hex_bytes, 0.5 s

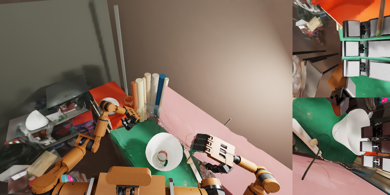R 367 867 257, -11 99 1, 24 3 -97, 61, tips -132 -49 135, -163 -118 131, -140 -147 129, -116 -172 116. L -138 1020 536, -62 53 -58, -14 65 75, 5, tips -135 70 118, -104 76 110, -79 100 109, -57 124 98. Camera 1210, 2 75 66, 100 -3 0

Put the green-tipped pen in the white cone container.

80080080080080080078B8008008008008008008008008008008008007A88A8867802802803F7C800800800800800800800800800800800800
